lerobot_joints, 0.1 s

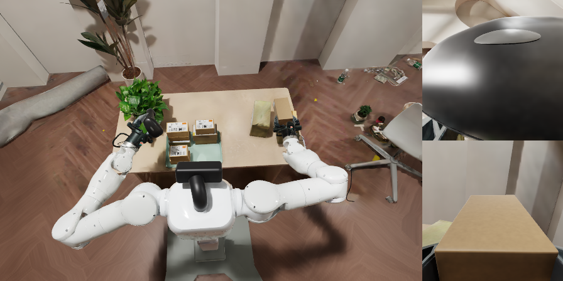R joints -10 -11 -32 -89 82 -34 -15, 544 -442 194, 99 2 -13, 4 -99 11, 74. L joints 140 -25 -120 -123 -8 -16 7, 442 267 345, 89 -46 7, -22 -54 -81, 50. Camera -199 -46 1256, 49 1 -87, 0 -100 -2
{"right_j1.pos": -10.2, "right_j2.pos": -11.5, "right_j3.pos": -31.8, "right_j4.pos": -88.7, "right_j5.pos": 81.6, "right_j6.pos": -34.1, "right_j7.pos": -15.3, "right_grip.pos": 90, "left_j1.pos": 140.1, "left_j2.pos": -24.6, "left_j3.pos": -120.3, "left_j4.pos": -122.8, "left_j5.pos": -7.6, "left_j6.pos": -15.7, "left_j7.pos": 6.9, "left_grip.pos": 62}

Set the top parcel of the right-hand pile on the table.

{"right_j1.pos": -8.3, "right_j2.pos": -14.4, "right_j3.pos": -31.7, "right_j4.pos": -88.1, "right_j5.pos": 75.0, "right_j6.pos": -32.1, "right_j7.pos": -10.8, "right_grip.pos": 41, "left_j1.pos": 140.1, "left_j2.pos": -24.6, "left_j3.pos": -120.3, "left_j4.pos": -122.8, "left_j5.pos": -7.6, "left_j6.pos": -15.7, "left_j7.pos": 6.9, "left_grip.pos": 6}
